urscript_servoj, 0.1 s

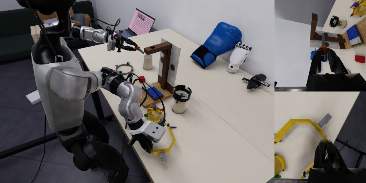R joints -75 30 -91 -37 -100 65 44, 181 -280 40, 22 -45 -86, -89 -45 0, 7. L joints -35 85 -35 -22 -4 -13 -5, 322 94 227, 65 -74 -19, -28 0 -96, 15. Camera -11 -546 585, 36 67 -65, 88 -48 -1
servoj([-1.3088, 0.5254, -1.5942, -0.6532, -1.7404, 1.1422, 0.7683]) # right
rq_move(233) # right
servoj([-0.6170, 1.4822, -0.6081, -0.3860, -0.0638, -0.2273, -0.0940]) # left
rq_move(207) # left

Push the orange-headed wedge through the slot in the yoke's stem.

rq_move(255) # right
servoj([-0.6758, 1.3762, -0.5611, -0.3857, 0.1249, -0.1771, -0.0440]) # left
rq_move(255) # left
